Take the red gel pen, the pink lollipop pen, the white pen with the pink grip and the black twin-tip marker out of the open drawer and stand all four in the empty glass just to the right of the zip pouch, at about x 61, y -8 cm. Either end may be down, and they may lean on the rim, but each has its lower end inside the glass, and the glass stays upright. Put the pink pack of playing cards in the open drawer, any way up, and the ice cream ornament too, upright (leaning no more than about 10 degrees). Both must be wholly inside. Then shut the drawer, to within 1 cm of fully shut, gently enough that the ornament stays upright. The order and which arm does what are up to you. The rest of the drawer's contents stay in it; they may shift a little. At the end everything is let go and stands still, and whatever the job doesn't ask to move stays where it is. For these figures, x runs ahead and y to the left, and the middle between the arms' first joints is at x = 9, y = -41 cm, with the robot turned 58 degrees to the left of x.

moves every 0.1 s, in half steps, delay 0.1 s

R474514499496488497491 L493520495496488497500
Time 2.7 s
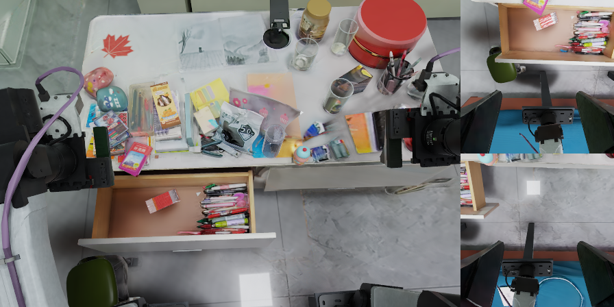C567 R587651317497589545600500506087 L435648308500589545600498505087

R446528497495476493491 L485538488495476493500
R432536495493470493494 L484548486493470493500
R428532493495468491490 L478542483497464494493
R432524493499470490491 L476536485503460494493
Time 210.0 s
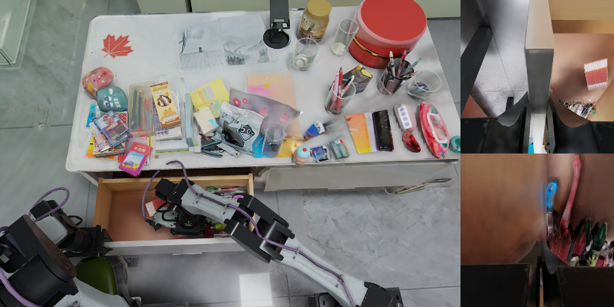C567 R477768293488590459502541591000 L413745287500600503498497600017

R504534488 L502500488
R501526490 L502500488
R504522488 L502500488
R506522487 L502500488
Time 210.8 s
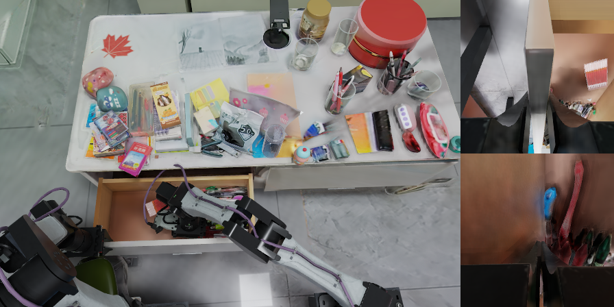C567 R477773292489590458502542591000 L413745287500600503498497600017

R503498496 L502500488
R503498496 L502500488
R503498496 L502500488
R503498496 L502500488
R503498496 L502500488
R503498496 L502500488
R503498496 L502500488
R503498496 L502500488
R503498496 L502500488
R503498496 L502500488
R503498496 L502500488
R501496496 L502500488
R503496496 L502500488
R503496496 L502500488
R507496495 L502500488
R511496493 L502500488
R515496494 L502500488
R515492492 L502500488
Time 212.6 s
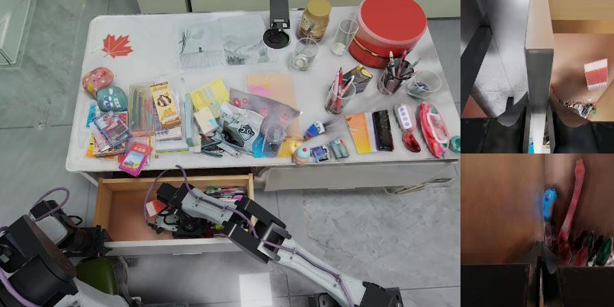C567 R478774292489590459501542591000 L413745287500600503498497600017

R519492490 L502500488
R523490491 L502500488
R526490489495502495500 L502500488
R528488490495502493500 L502500488
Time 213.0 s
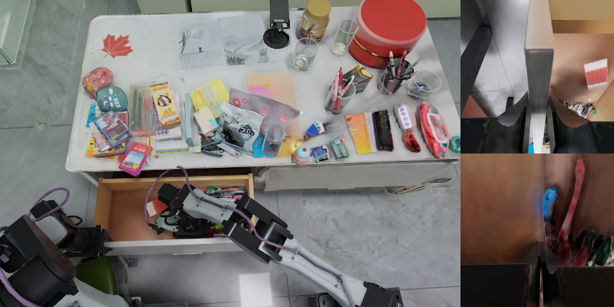C567 R478774292487591460500540592000 L413745287500600503498497600017

R527486492493502493500 L502500488
R529484492493502491500 L502500488
R529482494493502491500 L502500488
R529478494493502491500 L502500488
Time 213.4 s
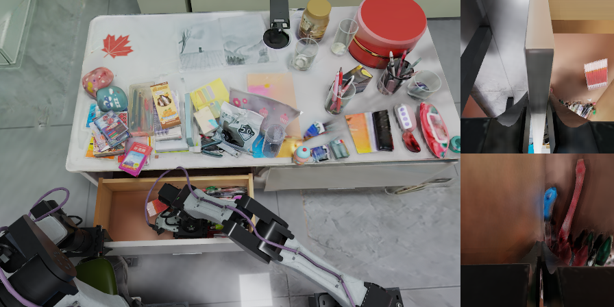C567 R478774292486591460499540592000 L413745287500600503498497600017

R531474496493502491500 L502500488
R531468498493504491500 L502500488
R531464498493504489500 L502500488
R526460499493504489500 L502500488
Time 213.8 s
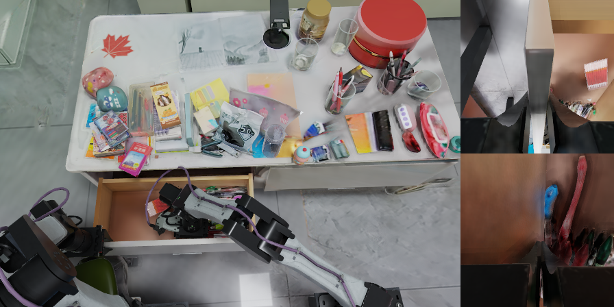C567 R479774292487591460499540591000 L413745287500600503498497600017

R524460501495504491500 L502500488
R524462501495504491500 L502500488
R522462501495504491500 L502500488
R522462499495504491500 L502500488
R522462501495504491500 L502500488
R522464501495504491500 L502500488
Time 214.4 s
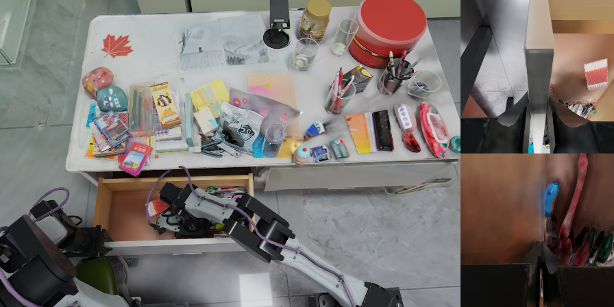C567 R479773292487590460499541591000 L413745287500600503498497600017

R522468499495504491500 L502500488
R521480495495502491500 L502500488
R519494496495502491500 L502500488
R517504496497502492500 L502500488
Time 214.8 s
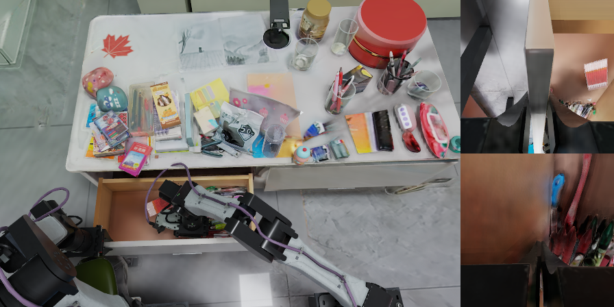C567 R479768291487590459499542591000 L413745287500600503498497600017

R517506496497502492500 L502500488
R517506496497502492500 L502500488
R517506496497502492500 L502500488
R515506496499500492500 L502500488
R515508496499500494500 L502500488
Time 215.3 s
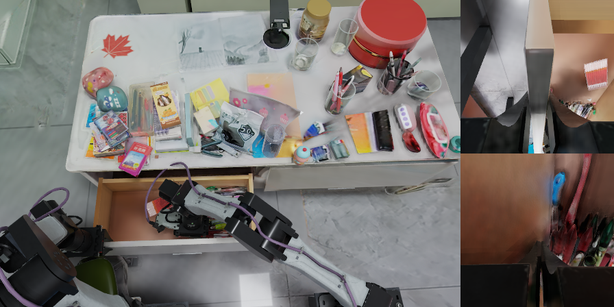C567 R479768291487590458500542591000 L413745287500600503498497600017

R515510496499500494500 L502500488
R515510496499500494500 L502500488
R515510496499500494500 L502500488
R515510496499500494500 L502500488
R514506500499500494500 L502500488
R516504504499500494500 L502500488
R515502508499500494500 L502500488
R515502512 L502500488
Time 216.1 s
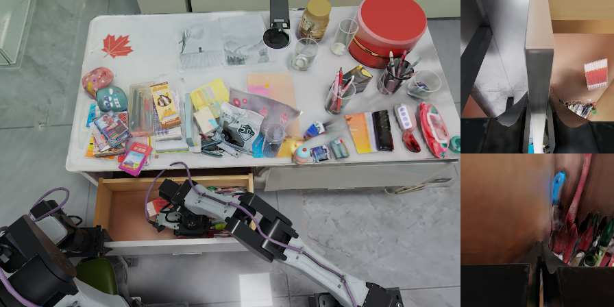C567 R479767291487590458500542591000 L413745287500600503498497600017

R514504514 L502500488
R514508518 L502500488
R513512522 L502500488
R512514528506498499500 L502500488
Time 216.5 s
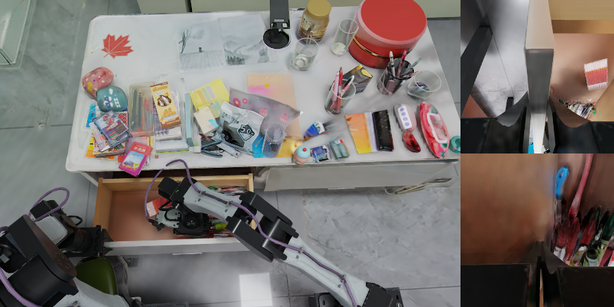C567 R480765292488589456502544590000 L413745287500600503498497600017

R512516530508498499500 L502500488
R512518532510498499500 L502500488
R513518536514498498500 L502500488
R513520540516500498500 L502500488
R513522542518500498500 L502500488
R512524544522500499500 L502500488
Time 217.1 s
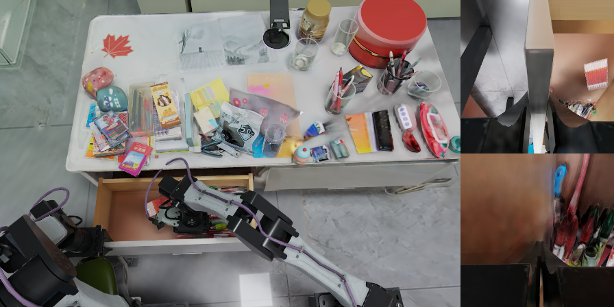C567 R480764292488589456502545589000 L413745287500600503498497600017

R512526546524498499500 L502500488
R512524546527498497500 L502500488
R512518544527496495500 L502500488
R513516542527496495500 L502500488
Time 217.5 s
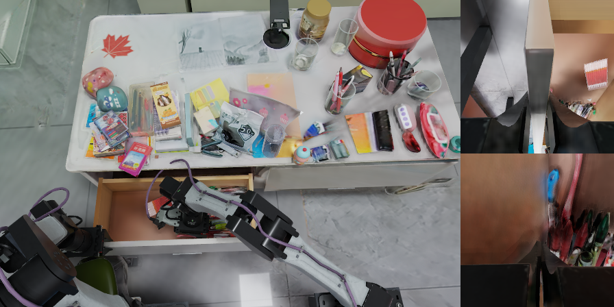C567 R479767293486590459502542591000 L413745287500600503498497600017

R511516538527496495500 L502500488
R512514534525494493500 L502500488
R512510534523494493500 L502500488
R511510536521496493500 L502500488
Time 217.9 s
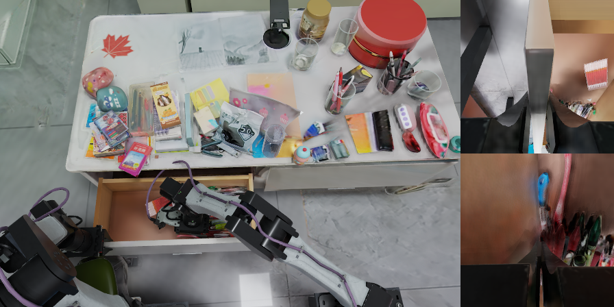C567 R479769295486592463502538592000 L413745287500600503498497600017

R509508536519496494519 L502500488
R509508536519496494519 L502500488
R510508534519496494515 L502500488
R510508530517496496500 L502500488
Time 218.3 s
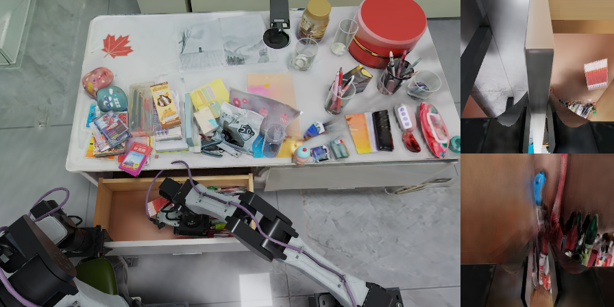C567 R479769295487593465502536593018 L413745287500600503498497600017

R510508530515496496500 L502500488
R510508530515496496500 L502500488
R508508529515496496500 L502500488
R508508529515496496500 L502500488
R508508529515494496500 L502500488
R508508527515494496500 L502500488
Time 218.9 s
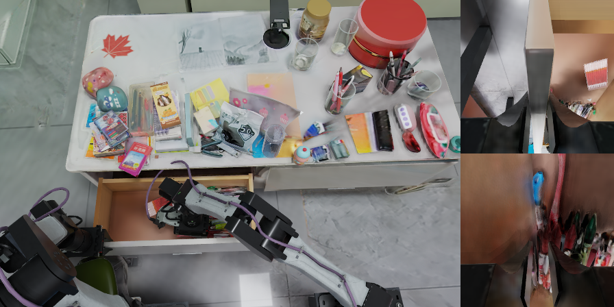C567 R479769296487593466503535594018 L413745287500600503498497600017

R509508523512496498500 L502500488
R508508517508496499500 L502500488
R508508515506496499500 L502500488
R508508513506496499500 L502500488
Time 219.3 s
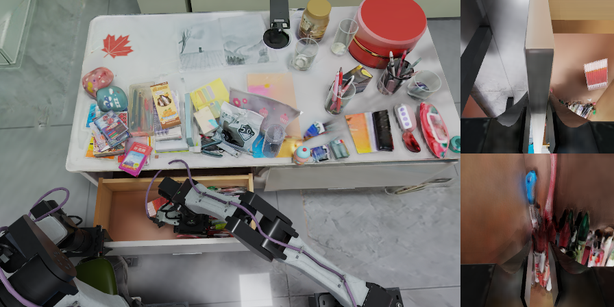C567 R479770298488594468503532595018 L413745287500600503498497600017

R508508513506496499500 L502500488
R508508513506496499500 L502500488
R508508513506496499500 L502500488
R508508513506496499500 L502500488
R508506513506496499500 L502500488
R508506513506496499500 L502500488
R506506513506496499500 L502500488
R508508513506496499500 L502500488
R506510515506496499500 L502500488
R506512517506496499500 L502500488
R506514519506496499500 L502500488
R505516521506496499500 L502500488
R503520521504496501500 L502500488
R503522523504496501500 L502500488
R503524525506496501500 L502500488
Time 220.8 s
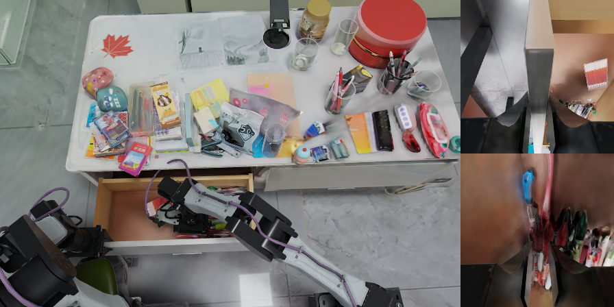C567 R479770298490594469503532595018 L413745287500600503498497600017

R503524527506496503500 L502500488
R503522525506496503500 L502500488
R503520525506498503500 L502500488
R503518521 L502500488
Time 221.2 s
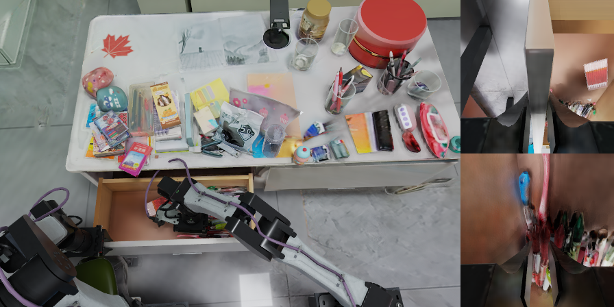C567 R479771299490595469503531595018 L413745287500600503498497600017

R502518516 L502500488
R502518512 L502500488
R502518512 L502500488
R501512508 L502500488
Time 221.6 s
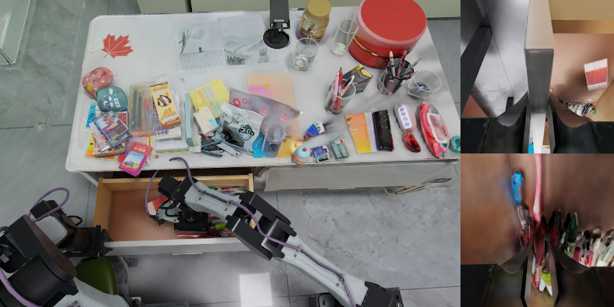C567 R480772301490595471502530595018 L413745287500600503498497600017

R502508500 L502500488
R500506498 L502500488
R500506498 L502500488
R500506498 L502500488
R500506498 L502500488
R500506498 L502500488
R500506498 L502500488
R500506498 L502500488
R500506498 L502500488
R500506498 L502500488
R500506498 L502500488
R501504496 L502500488
R499504494 L502500488
R499504494 L502500488
R497504492 L502500488
R497504492 L502500488
R495504489 L502500488
R491504489 L502500488
R489502490 L502500488
R485504490 L502500488
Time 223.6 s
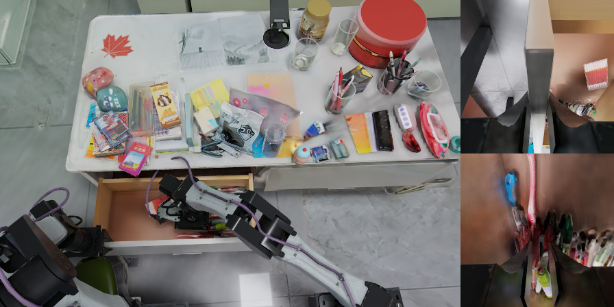C567 R480772302489595471502529596018 L413745287500600503498497600017

R483500488 L502500488
R479500489 L502500488
R477500489 L502500488
R473498488 L502500488
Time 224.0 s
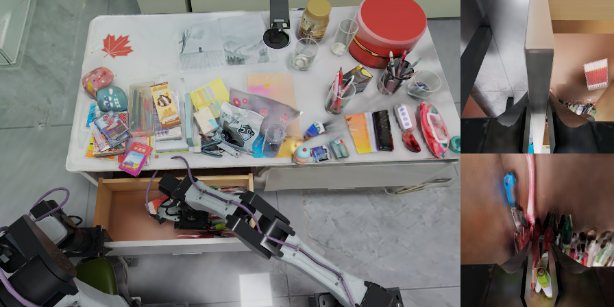C567 R480773302491595470502530595018 L413745287500600503498497600017

R469498490 L502500488
R465498489 L502500488
R461496489503500506500 L502500488
R455496490503500506500 L502500488
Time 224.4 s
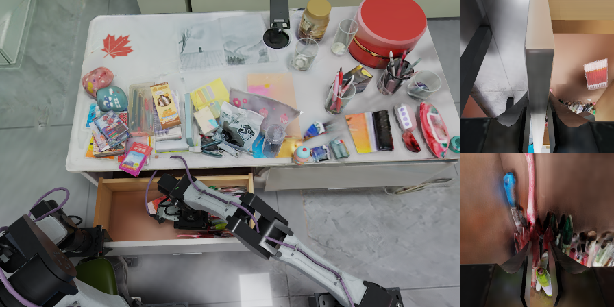C567 R480773302493595470503531595018 L413745287500600503498497600017

R451494491503500508500 L502500488
R452494494503500510500 L502500488
R454494494504500513500 L502500488
R452494494506500515500 L502500488
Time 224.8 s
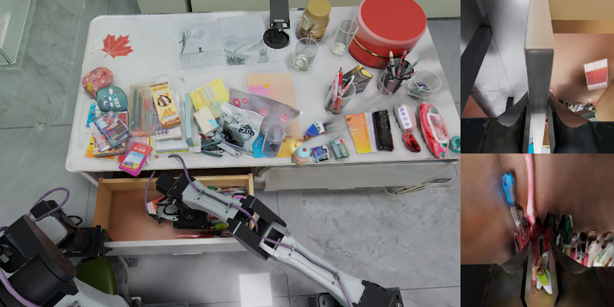C567 R480773302495595468504532595018 L413745287500600503498497600017

R452494494506500515500 L502500488
R454494494506500515500 L502500488
R452494496506500515500 L502500488
R454494496506500515500 L502500488
R454494496504500515500 L502500488
R454494496504500515500 L502500488
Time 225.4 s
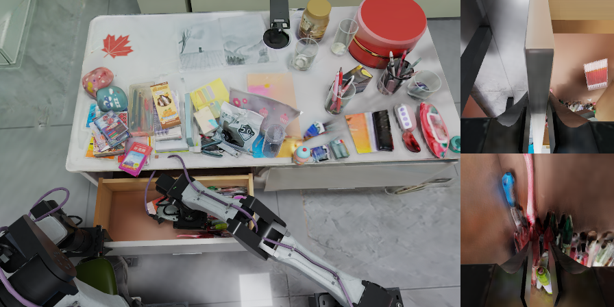C567 R480773302496595469504531595018 L413745287500600503498497600017

R454494496504500515500 L502500488
R454494496504500517500 L502500488
R456494498502500516500 L502500488
R458494498502500516500 L502500488
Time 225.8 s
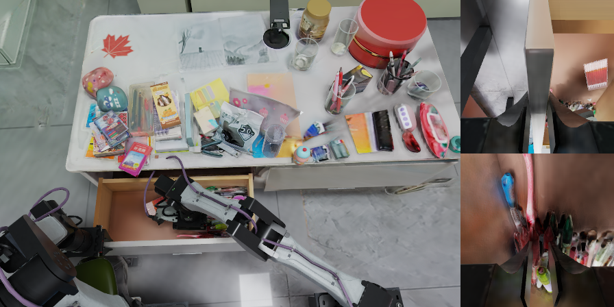C567 R480773302497596471504530595018 L413745287500600503498497600017

R460494497500500516500 L502500488
R464494497500500516500 L502500488
R472494500500500514500 L502500488
R475494503498500512500 L502500488
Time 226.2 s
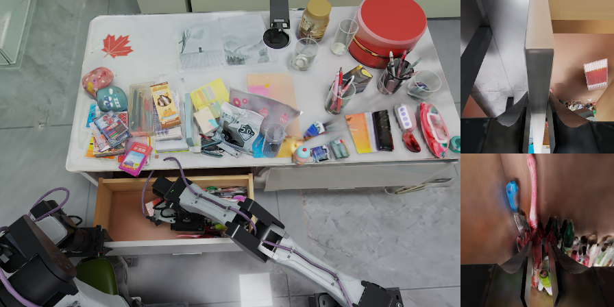C567 R478773301496596471504529596018 L413745287500600503498497600017

R475494503498500512500 L502500488
R475494503498500512500 L502500488
R492494503 L502500488
R505492507 L502500488
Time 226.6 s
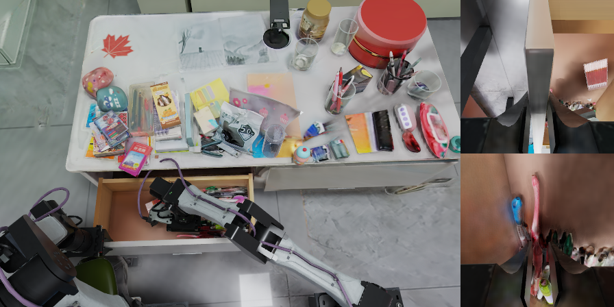C567 R473773300490595471501529596018 L413745287500600503498497600017

R511492510 L502500488
R513492508 L502500488
R511492506 L502500488
R512492504 L502500488
R510492503 L502500488
R510492503 L502500488
R510492503 L502500488
R506494503 L502500488
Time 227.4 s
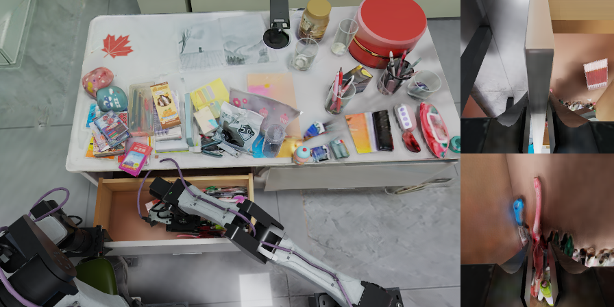C567 R473773300489595470501530595018 L413745287500600503498496600017

R503494504 L502500488
R499494504 L502500488
R498494502 L502500488
R497496504 L502500488
